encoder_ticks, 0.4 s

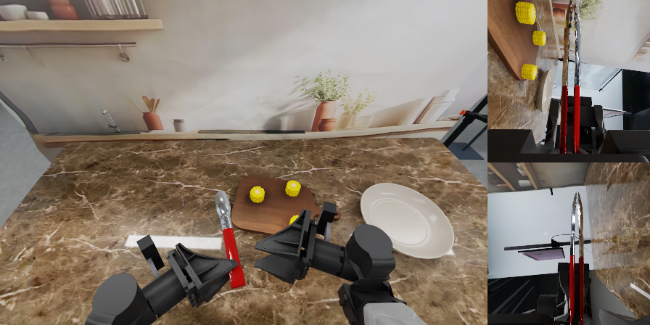R joints 1 95 39 49 -68 88, 320 -41 188, 35 94 -4, -7 -2 -100, 74. L joints -13 81 23 53 38 -93, 301 15 175, 64 -77 -8, 13 1 99, 19. Camera 160 -7 625, 69 0 -73, 0 -100 0
2059,3127,2491,2611,1271,3045,74,1906,2972,2305,2647,2481,996,19

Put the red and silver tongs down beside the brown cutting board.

2061,3135,2484,2602,1266,3045,74,1905,2969,2308,2671,2487,995,0
